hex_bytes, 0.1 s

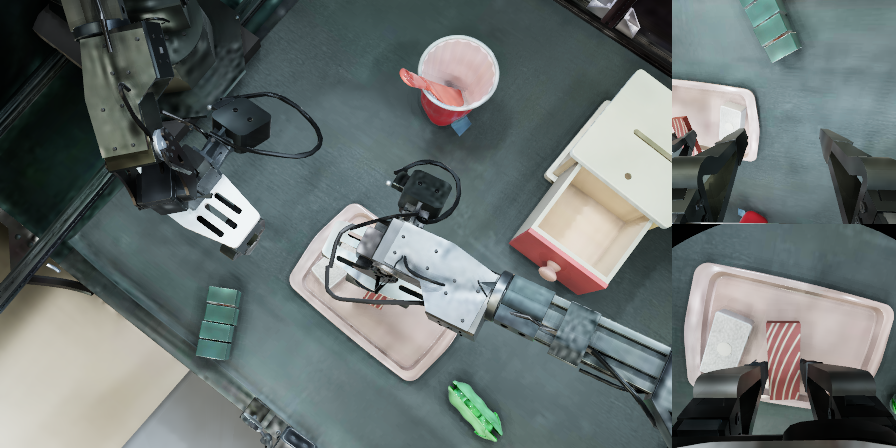R 64 799 85, 3 100 -1, 89 -3 -45, 26. L -123 735 141, 23 97 -10, -78 24 58, 64. Camera 865, 1 98 20, 100 -1 0

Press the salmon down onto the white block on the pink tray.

7F67837FC7F880A8DAFF081882184077D788766000
